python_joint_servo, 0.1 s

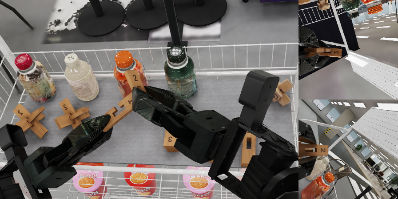R joints -15 -36 35 -94 -77 14 19, 543 -30 201, 59 80 -3, 58 -46 -67, 24. L joints -24 31 -54 -63 107 15 -58, 506 40 163, 48 -79 37, -41 17 90, 8. Camera 151 -202 733, 56 24 -79, 14 -97 -19
right.servo_j([-0.262, -0.634, 0.604, -1.645, -1.346, 0.247, 0.329])
right.gripper.move(0.024)
left.servo_j([-0.412, 0.535, -0.935, -1.100, 1.868, 0.267, -1.013])
left.gripper.move(0.008)

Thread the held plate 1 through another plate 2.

right.servo_j([-0.285, -0.624, 0.610, -1.610, -1.372, 0.279, 0.346])
right.gripper.move(0.000)
left.servo_j([-0.412, 0.535, -0.937, -1.101, 1.867, 0.267, -1.014])
left.gripper.move(0.000)
